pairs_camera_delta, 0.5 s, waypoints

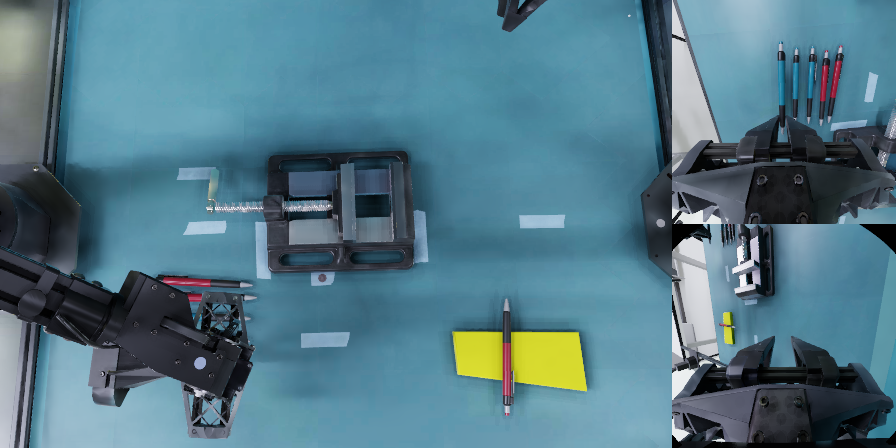R 205 -251 694, -29 65 70, 0 -74 68, 27. L -143 167 719, -17 21 96, 6 -97 22, 9. Camera 782, -4 -22 -98

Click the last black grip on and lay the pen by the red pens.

R: position x=+0 y=+0 z=+1 rotation rx=+0.3 ry=+0.2 rz=+0.3 grip=+1 | L: position x=-3 y=+2 z=+10 rotation rx=+0.0 ry=-1.0 rz=-0.5 grip=-9
